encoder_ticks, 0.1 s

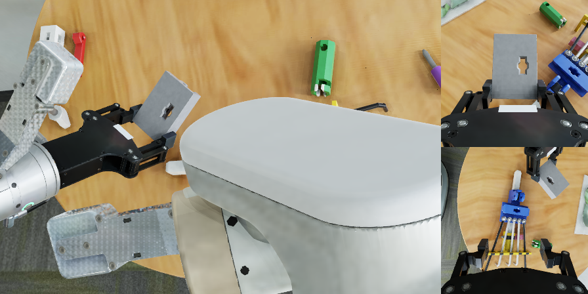R joints 118 31 -132 -108 52 28 18, 441 -60 187, 33 31 -89, 89 20 40, 61. L joints -40 41 60 -90 -55 36 4, 520 93 87, 55 -43 -72, -61 -80 1, 47. Camera 309 -208 715, 28 31 -91, 10 -95 -29
3393,2403,542,823,2643,2369,2252,61,1597,2514,2733,1018,1419,2458,2091,47

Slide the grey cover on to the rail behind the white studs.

3371,2408,568,902,2609,2257,2366,62,1601,2557,2764,985,1478,2376,2016,3
